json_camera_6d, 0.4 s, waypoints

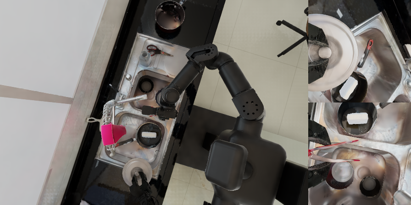R 45 55 1233, -8 2 100, 12 -99 3, 37. L -105 450 1246, -32 -37 87, 79 -61 3, 27. Camera 1532, 0 -5 -100
{"right": {"position": [0.045, 0.055, 1.233], "rotation": [-0.989, -0.123, -0.080, 0.121, -0.992, 0.026], "gripper": 0.037}, "left": {"position": [-0.105, 0.450, 1.246], "rotation": [-0.523, -0.695, -0.493, 0.788, -0.615, 0.030], "gripper": 0.027}}

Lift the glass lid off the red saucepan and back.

{"right": {"position": [0.017, 0.182, 1.240], "rotation": [-0.998, -0.067, -0.013, 0.066, -0.998, 0.018], "gripper": 0.037}, "left": {"position": [-0.105, 0.450, 1.246], "rotation": [-0.524, -0.695, -0.493, 0.788, -0.615, 0.029], "gripper": 0.000}}
